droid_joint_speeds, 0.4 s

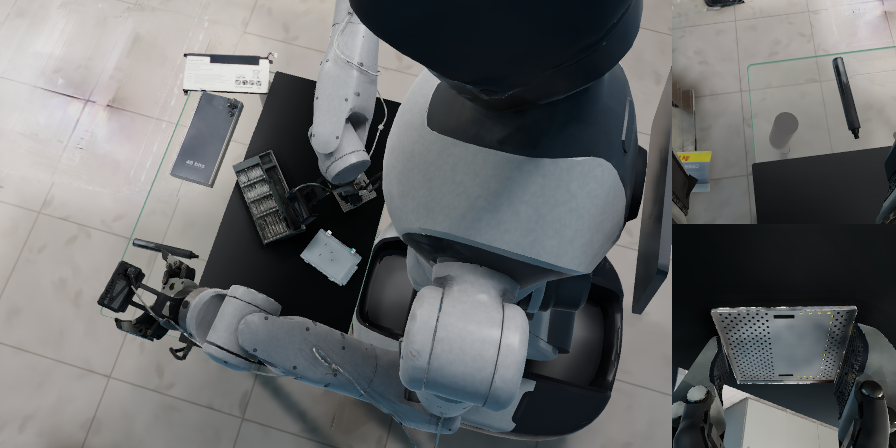R joints -16 -63 -22 -112 -13 52 67, 203 -76 14, -6 -7 -100, 67 -74 1, 73. L joints 88 -84 -93 -126 78 -6 -63, 465 250 215, 82 -10 -56, -13 -99 -1, 121. Camera 121 321 1128, 7 -27 -96, -97 -26 0

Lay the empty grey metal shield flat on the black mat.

[0.00, 0.00, 0.00, 0.00, 0.00, 0.00, 0.00, 0.23, 0.00, 0.00, 0.00, 0.00, 0.00, 0.00, 0.00, 0.00]
